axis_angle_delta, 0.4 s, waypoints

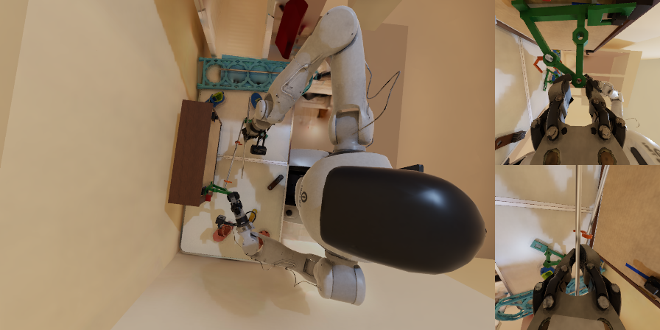R 348 -226 231, 34 32 -89, 92 7 37, 7. L 386 59 243, 49 -87 -3, 8 1 100, 25. Camera 323 -55 1189, 1 -4 -100, -99 -12 0

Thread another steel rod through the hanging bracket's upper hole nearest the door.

right position: 5.8 3.7 5.2; rotation: 0.01 -1.00 -0.05 16.5; gripper: 0.0
left position: 0.0 0.0 0.0; gripper: 1.2
